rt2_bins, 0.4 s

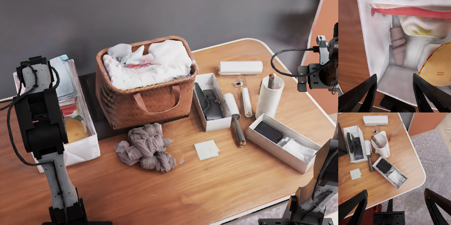R 269 -355 323, 47 0 -88, -1 -100 -1, 98. L 290 431 131, -4 19 -98, 40 -90 -19, 64. Camera -540 62 1116, 67 -1 -74, -2 -100 0

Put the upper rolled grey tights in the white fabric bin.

0 128 128 128 128 128 128 0 129 128 156 129 128 128 0
